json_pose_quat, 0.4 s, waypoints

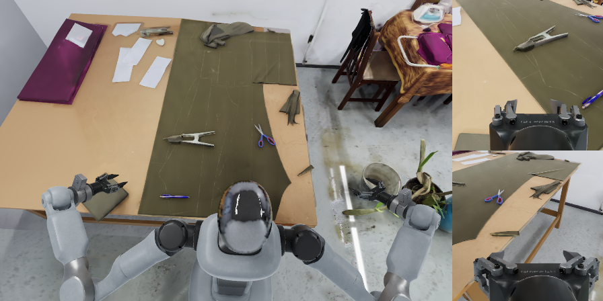R 324 -563 163, 71 42 -56, 51 -86 0, 102. L 289 560 148, 63 -41 -66, -55 -84 1, 61. Camera -182 39 1267, 51 2 -86, 5 -100 1
{"right": {"position": [0.324, -0.563, 0.163], "rotation": [0.123, -0.852, -0.237, -0.451], "gripper": 0.102}, "left": {"position": [0.289, 0.560, 0.148], "rotation": [0.120, 0.874, -0.258, 0.393], "gripper": 0.061}}

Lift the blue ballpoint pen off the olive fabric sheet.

{"right": {"position": [0.400, -0.474, 0.131], "rotation": [0.174, -0.806, -0.285, -0.489]}, "left": {"position": [0.281, 0.455, 0.100], "rotation": [0.118, 0.861, -0.438, 0.230], "gripper": 0.046}}
